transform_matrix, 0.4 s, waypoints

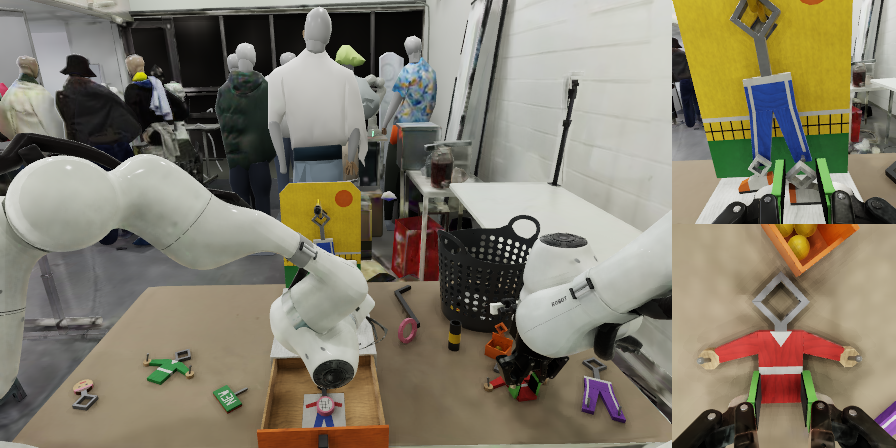R 356 -370 15, 15 2 -99, 15 -99 0, 38. L 576 5 152, 100 4 2, 4 -100 -1, 26. Camera -309 -14 611, 94 1 -34, 1 -100 -2
right matrix: 0.977 0.154 0.148 0.356 0.153 -0.988 0.019 -0.370 0.149 0.004 -0.989 0.015; gripper: 0.038
left matrix: -0.021 0.037 0.999 0.576 -0.006 -0.999 0.037 0.005 1.000 -0.005 0.021 0.152; gripper: 0.026

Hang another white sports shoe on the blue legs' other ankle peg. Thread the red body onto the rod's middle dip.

right matrix: 0.977 0.156 0.148 0.356 0.154 -0.988 0.019 -0.370 0.149 0.004 -0.989 0.015; gripper: 0.000
left matrix: -0.019 0.034 0.999 0.592 -0.005 -0.999 0.033 0.002 1.000 -0.005 0.019 0.149; gripper: 0.000
